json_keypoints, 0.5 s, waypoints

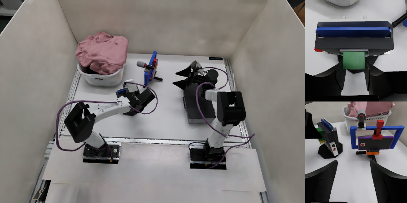R 402 -110 208, 24 97 6, 97 -24 -2, 70. L 280 157 134, 73 38 -57, 44 -90 -3, 38. Camera -200 26 988, 49 0 -87, 4 -100 2
{"right": {"points": [373.0, -226.5, 200.6, 358.7, -99.4, 208.4, 445.9, -121.3, 206.8]}, "left": {"points": [193.2, 111.5, 202.4, 293.3, 131.4, 132.9, 267.6, 183.3, 134.9]}}

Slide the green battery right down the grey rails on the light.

{"right": {"points": [373.0, -226.4, 200.4, 358.4, -99.3, 208.2, 445.9, -121.2, 206.5]}, "left": {"points": [205.9, 94.8, 199.5, 297.2, 139.1, 132.3, 273.0, 171.6, 133.1]}}
